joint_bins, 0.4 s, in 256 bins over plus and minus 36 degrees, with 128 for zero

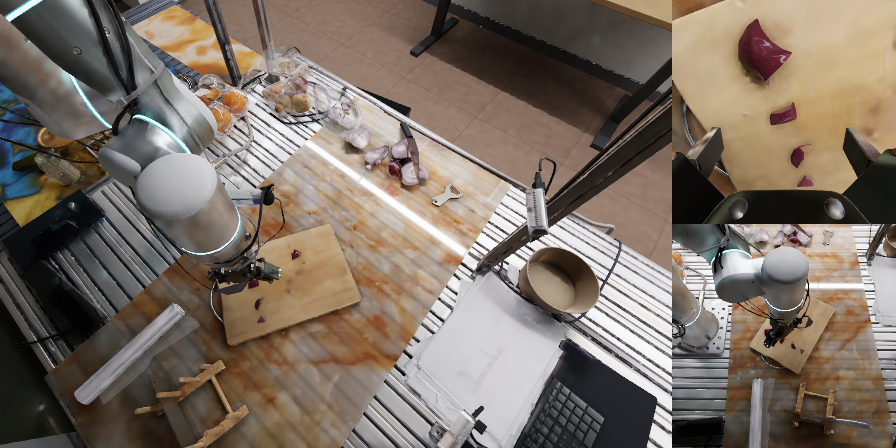R joints -20 -12 25 147 -12 65 -118, 351 -53 51, -3 0 -100, 73 68 -2, 95. Camera 658 -83 790, -31 34 -89, 75 67 0

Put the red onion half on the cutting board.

146 119 132 117 122 123 133 253
